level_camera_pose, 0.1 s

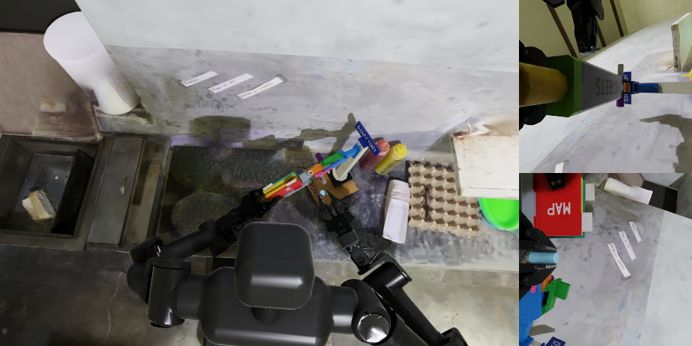R 216 921 265, -45 -1 89, 84 -34 42, 14. L 62 984 290, 73 -58 37, -46 -1 89, 32. Camera 1284, 1 94 34, 100 -1 0
R554730316455499589584466542014 L516746323573442537454499589032

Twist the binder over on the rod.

R554730317455498589584466541000 L516746323573442537454499589000
